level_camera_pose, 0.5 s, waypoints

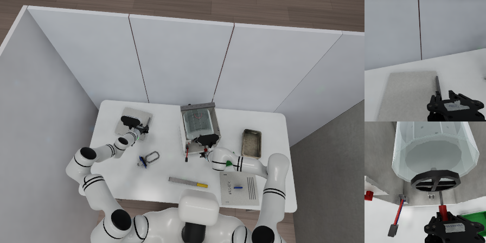R 157 1156 336, -2 93 36, 99 -3 15, 17. L -196 1176 500, 17 77 62, 97 0 -26, 26. Camera 1269, 2 91 41, 100 -2 0
R539789334498593536599497515017 L451794375517577562597500474026

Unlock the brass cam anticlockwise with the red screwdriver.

R538789334542580543585449513000
